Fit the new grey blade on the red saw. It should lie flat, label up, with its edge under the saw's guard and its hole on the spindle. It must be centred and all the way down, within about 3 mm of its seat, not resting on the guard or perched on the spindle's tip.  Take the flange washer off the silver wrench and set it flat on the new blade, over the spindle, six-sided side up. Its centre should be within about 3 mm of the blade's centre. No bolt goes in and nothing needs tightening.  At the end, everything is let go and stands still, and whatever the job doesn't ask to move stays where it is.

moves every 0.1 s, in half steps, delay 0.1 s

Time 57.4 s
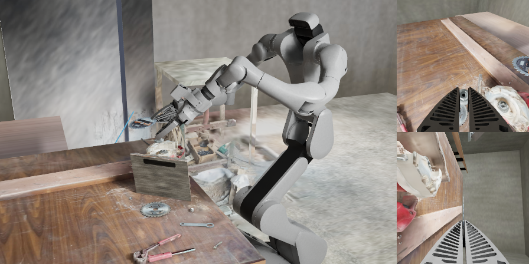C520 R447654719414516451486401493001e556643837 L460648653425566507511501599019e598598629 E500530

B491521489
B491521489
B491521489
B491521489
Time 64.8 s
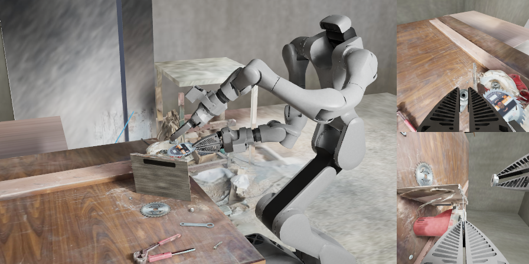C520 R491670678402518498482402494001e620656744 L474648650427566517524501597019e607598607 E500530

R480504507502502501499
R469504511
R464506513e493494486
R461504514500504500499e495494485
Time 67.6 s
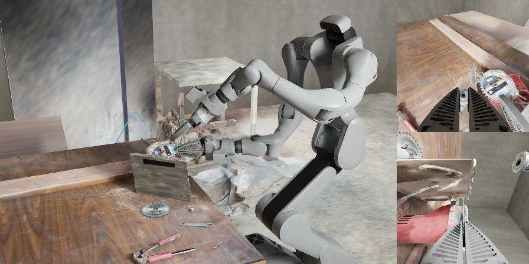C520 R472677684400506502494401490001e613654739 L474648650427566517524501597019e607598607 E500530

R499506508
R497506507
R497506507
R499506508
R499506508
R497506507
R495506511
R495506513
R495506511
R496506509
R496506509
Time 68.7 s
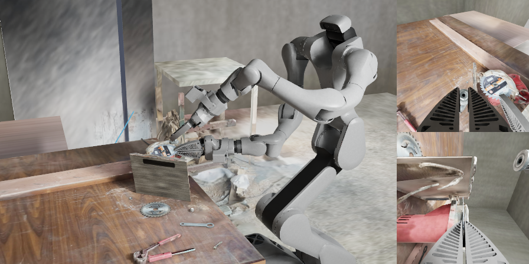C520 R471677685400506502494401490001e613654739 L474648650427566517524501597019e607598607 E500530

R496506509
R496506509
R496506509
R496506509
R498506510
R498506510
R499506508
R499506508
R499506508
R499506508
R499506508
R499506506
R499506506
R499506506
R499506506
R499506506
R499506506
R500506504
R500506504
R500506504
R500506504
R500506504
R500506504
R500506504
R500506504
R500506504
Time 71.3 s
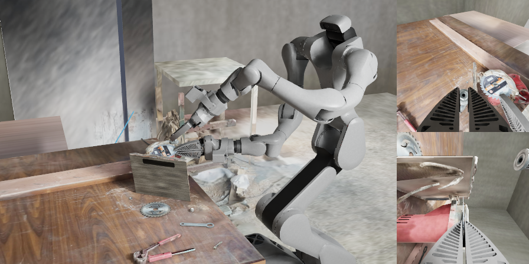C520 R471677685400506502494401490001e613654740 L474648650427566517524501597018e607598607 E500530

R499506506
R499506506
R499506506
R499506506
R499506506
R500504504500500500514
R500502504500500500508
R500502504500500500505
Le500486496
R513498499 Le501478494
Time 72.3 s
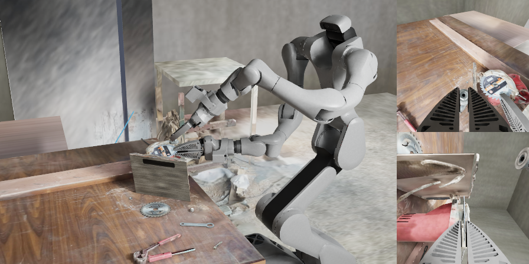C520 R471678686400506502493401490009e614654740 L474649651428567518525501597018e607597607 E500530

R525496498 L495490496
R539494495 L494490498
R545492495 L497496501
R549476497 L494500515e494482499
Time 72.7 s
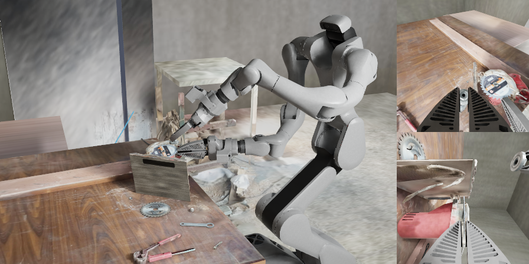C520 R478677685400506502493401490009e617655742 L474648650427566517524502597018e607594606 E500530

R549458497 L489502526503500499490e488480503
R545440521499492497500 L471496542506500502490
R544430545497482497500 L463502567508500501490
R520452576495466496500e529536686 L461510586509502499490
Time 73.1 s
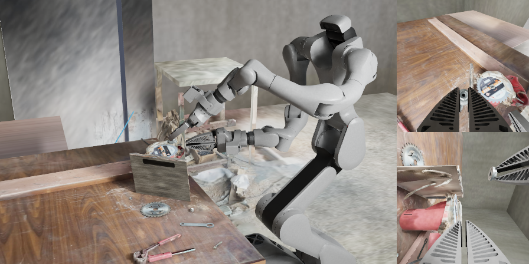C520 R486666689400508496492401492009e622658757 L470650657428566519524499597018e603593609 E500530

R499478593494454493500e504516736 L461510592509502499490
R494482595496454494500 L462514590509502499490
R501476581498456499500 L461518588509502499490
R505484561498464499500 L468528571506502501490
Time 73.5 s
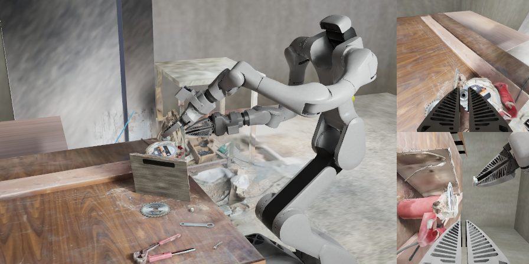C520 R483662709406512468489401496009e621657794 L463654674429566524525493596018e595595618 E500530

R510492543501470498500 L477534560506500501490
R509500525502478496500 L486544542
R512504512503486499500 L493552532
R510504502503492499500 L500554522
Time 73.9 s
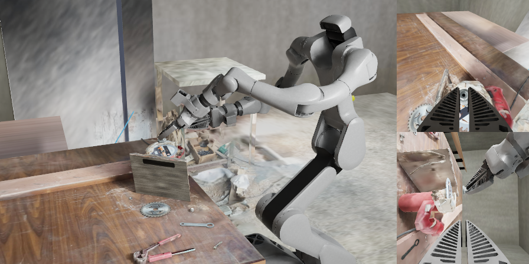C520 R483660716412513454488401494009e619649815 L459661683429565525525491596018e591598623 E500530

R507504499 L502554516
R504500495 L502544510
R504500495 L501530507
R502500496 L500514504
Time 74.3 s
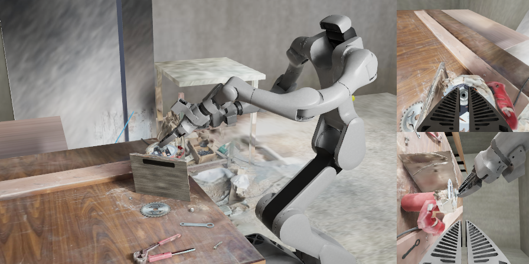C520 R483660716413514453488401494009e619647817 L459669684429565525525490596018e591602625 E500530

R502500496 L501508503
R502500496 L501504503
L499502502
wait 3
L499502506
L501502509
L501506507
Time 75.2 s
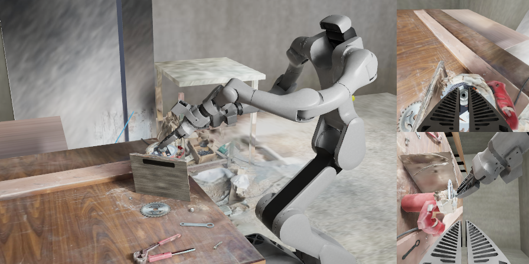C520 R483660716413514453488401493009e619647817 L460670685429565525525490596018e591602625 E500530

L501506507
L502508505
L500510504
L500508504
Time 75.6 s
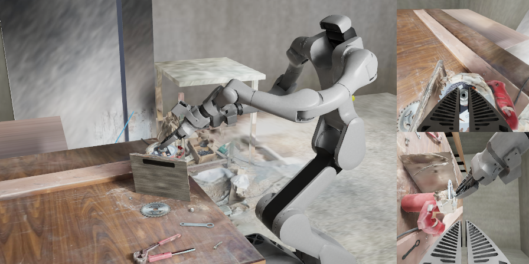C520 R483660716413514453488401493009e619647817 L460671686429565525525490596018e591603626 E500530

L501508503
L501506503
L501504503
L501504503
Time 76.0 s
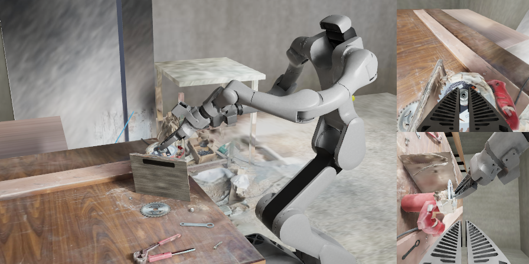C520 R483660716413514453488401493009e619647817 L459672686428565525525490596018e591603626 E500530

L501504503
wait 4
L502500501
L501498503
hold
L501498503
L502496501500502500514
L502496501500502500509
L501484498500500500506
L498470495
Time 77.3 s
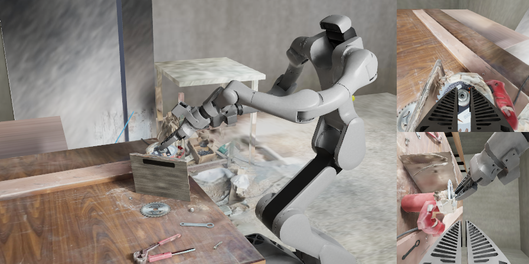C520 R483660716413514453488401493009e619647817 L460671686429565526526490596027e591603625 E500530

L501446492
L504430486
L529434467
L554446449
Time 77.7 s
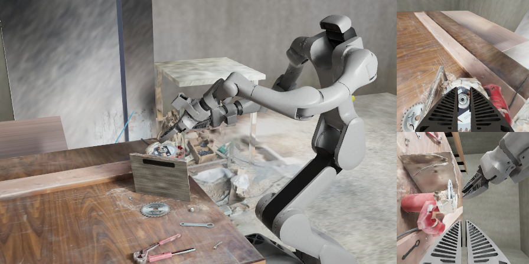C520 R483660716413514453488401493009e619647817 L462659684428565526525490596027e594601621 E500530

L574468438498502499533
L585482434499500497533
L573490442499500497518e563516449
L560496451
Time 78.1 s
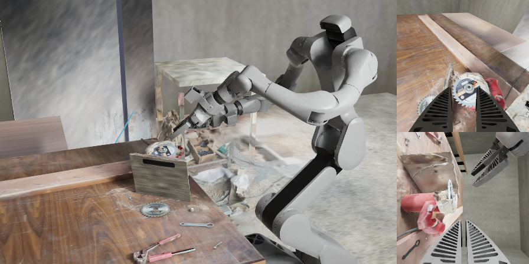C520 R483660716413514453488401493009e619647817 L475653672428564526526490596058e604602611 E500530

L543500470
L528502479
L515500491
L507500494
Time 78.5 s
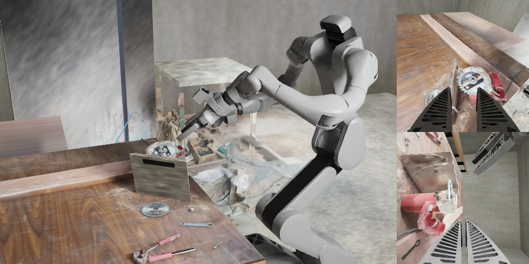C520 R483660716413514453488401493009e619647817 L481652668429565526526490596058e609603607 E500530

L505500498
L504498500
hold
hold
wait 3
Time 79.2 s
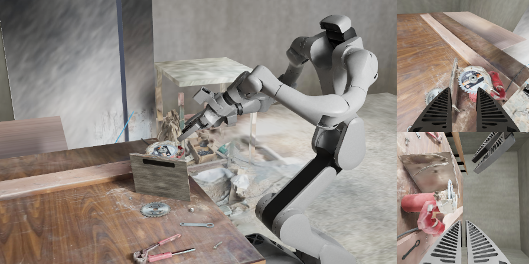C520 R483660716413514453488401493009e619647817 L482652668429565526526490596058e610603606 E500530

hold
hold
hold
hold
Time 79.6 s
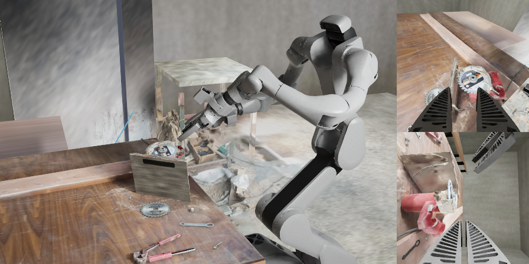C520 R483660716413514453488401493009e619647817 L482652668429565526526490596059e610603606 E500530

hold
hold
hold
hold
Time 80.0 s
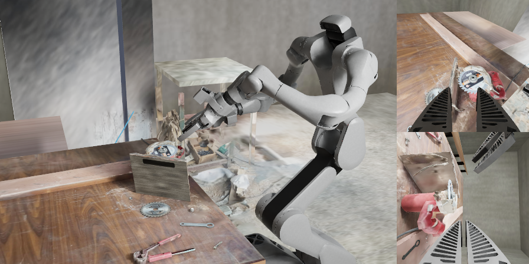C520 R483660716413514453488401493009e619647817 L482652668429565526526490596059e610603606 E500530

done
